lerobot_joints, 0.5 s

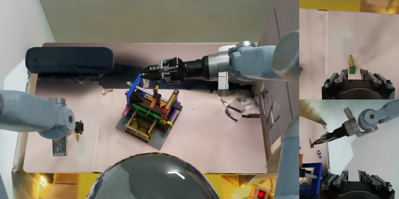R joints 37 69 -137 67 -13 35 71, 544 -34 260, 12 97 -20, 13 18 97, 25. L joints -41 -72 131 -91 24 2 17, 487 206 26, 28 -2 -96, 7 100 0, 31. Camera 5 8 1215, 43 -5 -90, -11 -99 0
{"right_j1.pos": 37.2, "right_j2.pos": 68.5, "right_j3.pos": -136.6, "right_j4.pos": 66.8, "right_j5.pos": -13.0, "right_j6.pos": 35.3, "right_j7.pos": 71.2, "right_grip.pos": 24, "left_j1.pos": -41.4, "left_j2.pos": -71.5, "left_j3.pos": 131.3, "left_j4.pos": -90.9, "left_j5.pos": 23.6, "left_j6.pos": 1.8, "left_j7.pos": 16.8, "left_grip.pos": 30}

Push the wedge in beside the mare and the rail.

{"right_j1.pos": 37.2, "right_j2.pos": 68.5, "right_j3.pos": -136.6, "right_j4.pos": 66.8, "right_j5.pos": -13.0, "right_j6.pos": 35.3, "right_j7.pos": 71.2, "right_grip.pos": 24, "left_j1.pos": -38.8, "left_j2.pos": -71.1, "left_j3.pos": 129.7, "left_j4.pos": -88.4, "left_j5.pos": 24.9, "left_j6.pos": 1.2, "left_j7.pos": 17.2, "left_grip.pos": 31}
